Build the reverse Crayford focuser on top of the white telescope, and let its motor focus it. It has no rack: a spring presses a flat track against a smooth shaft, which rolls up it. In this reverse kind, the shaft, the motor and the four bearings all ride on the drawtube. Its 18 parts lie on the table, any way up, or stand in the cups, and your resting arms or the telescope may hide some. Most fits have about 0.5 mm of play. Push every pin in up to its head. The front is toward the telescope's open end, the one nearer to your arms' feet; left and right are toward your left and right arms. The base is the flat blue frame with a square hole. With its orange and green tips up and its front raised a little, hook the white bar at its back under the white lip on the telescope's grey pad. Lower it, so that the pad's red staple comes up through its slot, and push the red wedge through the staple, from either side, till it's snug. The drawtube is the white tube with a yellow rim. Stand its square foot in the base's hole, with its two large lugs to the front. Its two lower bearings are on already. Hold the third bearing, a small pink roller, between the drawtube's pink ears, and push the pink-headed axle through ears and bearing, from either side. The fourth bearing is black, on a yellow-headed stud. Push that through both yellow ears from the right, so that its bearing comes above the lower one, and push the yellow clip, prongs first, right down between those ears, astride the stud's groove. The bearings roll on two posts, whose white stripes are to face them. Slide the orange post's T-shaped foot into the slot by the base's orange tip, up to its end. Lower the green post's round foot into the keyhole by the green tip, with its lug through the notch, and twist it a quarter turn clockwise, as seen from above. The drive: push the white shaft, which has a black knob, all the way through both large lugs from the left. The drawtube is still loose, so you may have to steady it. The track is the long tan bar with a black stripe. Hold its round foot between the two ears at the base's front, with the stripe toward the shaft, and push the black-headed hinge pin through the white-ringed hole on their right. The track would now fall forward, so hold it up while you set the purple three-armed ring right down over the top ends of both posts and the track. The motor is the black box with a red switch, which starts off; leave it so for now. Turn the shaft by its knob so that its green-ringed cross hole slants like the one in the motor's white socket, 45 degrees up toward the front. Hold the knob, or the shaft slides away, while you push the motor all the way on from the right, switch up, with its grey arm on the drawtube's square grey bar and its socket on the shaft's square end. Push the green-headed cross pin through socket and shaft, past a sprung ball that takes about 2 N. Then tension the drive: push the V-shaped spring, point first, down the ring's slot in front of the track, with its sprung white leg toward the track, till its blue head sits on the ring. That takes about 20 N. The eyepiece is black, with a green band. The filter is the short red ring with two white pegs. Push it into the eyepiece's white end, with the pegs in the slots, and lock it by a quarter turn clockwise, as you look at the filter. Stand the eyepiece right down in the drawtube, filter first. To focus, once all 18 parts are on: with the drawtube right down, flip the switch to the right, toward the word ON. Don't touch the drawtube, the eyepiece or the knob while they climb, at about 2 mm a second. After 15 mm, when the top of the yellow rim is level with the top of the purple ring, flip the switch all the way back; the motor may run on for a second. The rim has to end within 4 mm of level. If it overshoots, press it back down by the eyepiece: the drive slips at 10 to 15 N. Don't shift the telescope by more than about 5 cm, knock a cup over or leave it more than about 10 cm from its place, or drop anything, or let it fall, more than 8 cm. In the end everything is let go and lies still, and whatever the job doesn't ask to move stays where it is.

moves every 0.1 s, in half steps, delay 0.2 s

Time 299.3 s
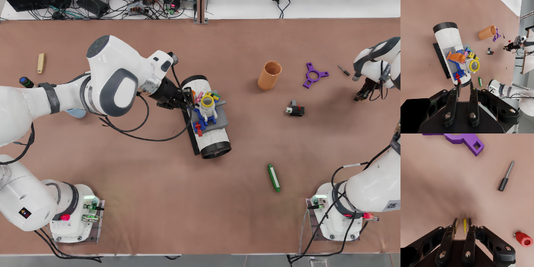C569 R692758398504600498557499582029e638611332 L491684346553585500585447502025e375588271

hold
hold
hold
hold
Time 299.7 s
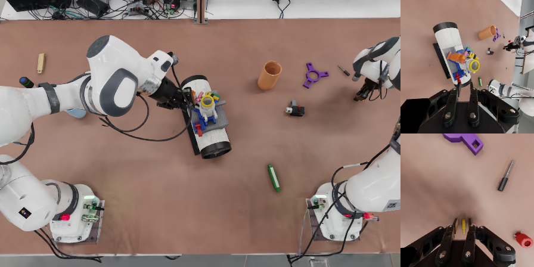C569 R692759399504600498557499582029e638611333 L491684346553585500585447502025e375588271

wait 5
R499498498499500503471
R499498498501500502471
R499498498499500503472
R499498498498500501487
R497498499498500501494
